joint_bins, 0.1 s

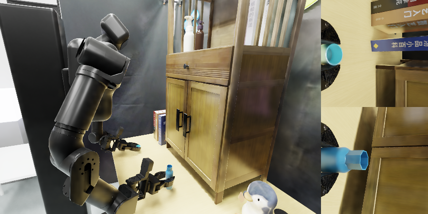R joints 24 -20 28 -68 -8 -41 -8, 284 -141 71, 91 33 -27, 34 -94 1, 39. L joints 0 38 -91 -54 46 -67 47, 227 281 31, 93 0 -38, 0 -100 0, 34. Camera -26 -759 644, 37 89 -27, 92 -39 0

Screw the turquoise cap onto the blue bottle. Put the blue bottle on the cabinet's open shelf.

136 122 126 107 128 139 124 0 126 140 127 107 118 135 140 0
